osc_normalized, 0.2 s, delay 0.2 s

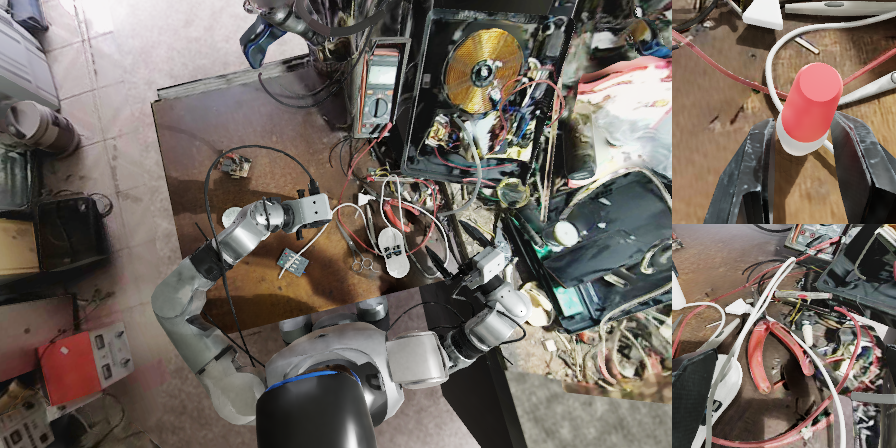R 161 -287 106, 90 35 -27, 35 -94 -4, 82. L 277 -60 52, -6 -69 -72, -100 8 1, 24. Camera 199 -59 705, 8 -3 -100, -26 -96 1

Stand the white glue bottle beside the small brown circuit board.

[0.000, 0.000, 0.000, 0.000, 0.000, 0.000, -1.00, 0.011, 0.004, 0.070, 0.000, 0.000, 0.000, 0.63]
